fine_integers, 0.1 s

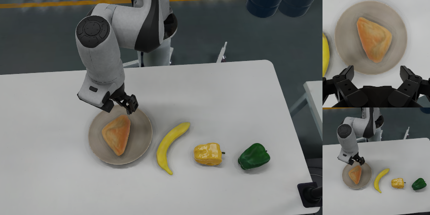R 528 -206 143, -1 0 -100, -60 -80 0, 85. Camera 930 -149 859, -46 10 -88, 19 98 1
52844,-20620,14338,-29779,9958,147,8478

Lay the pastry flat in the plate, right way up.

53237,-20717,14406,-29765,9983,60,8466
